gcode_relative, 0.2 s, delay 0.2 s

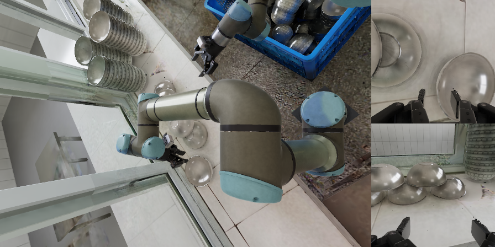R 480 492 78, 21 91 -36, 97 -23 -1, 88. L 206 808 93, -32 0 -95, -95 0 32, 40. Camera -61 319 879, 40 40 -83, -54 -63 -56

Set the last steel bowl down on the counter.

T1 G91 G1 X0.0 Y0.0 Z0.0 A0.0 B0.0 C0.0 S87.5
T2 G91 G1 X-4.4 Y-0.3 Z-12.4
